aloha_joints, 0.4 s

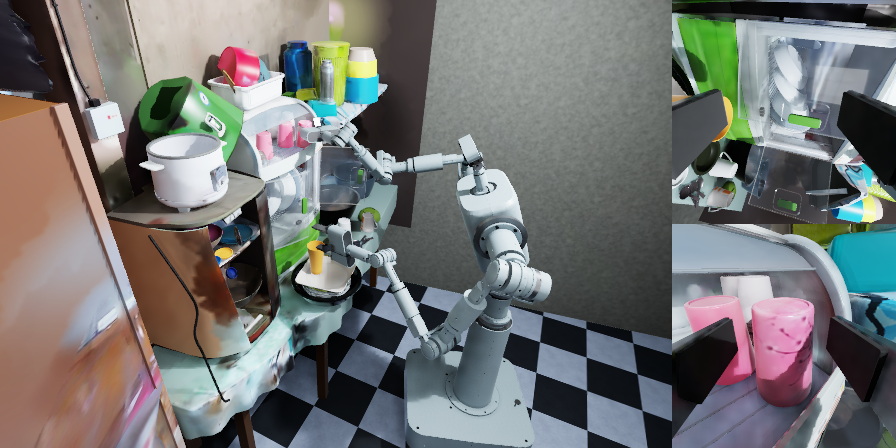R joints 10 88 60 -73 -46 101 45, 814 -420 655, 55 -83 -11, -83 -55 -4, 75. L joints -128 -100 135 -111 10 48 -106, 707 -8 347, 78 -61 -14, 16 -2 99, 88. Base. Camera 462 1326 1238, 11 -85 -52, -99 -13 0
[-2.236, -1.743, 2.362, -1.942, 0.169, 0.836, -1.853, 1.00, 0.178, 1.532, 1.048, -1.281, -0.803, 1.770, 0.778, 0.85, 0.000, 0.000, 0.000]

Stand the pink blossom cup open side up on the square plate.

[-2.236, -1.743, 2.362, -1.942, 0.169, 0.836, -1.853, 1.00, 0.172, 1.505, 1.064, -1.260, -0.786, 1.726, 0.792, 0.86, 0.000, 0.000, 0.000]
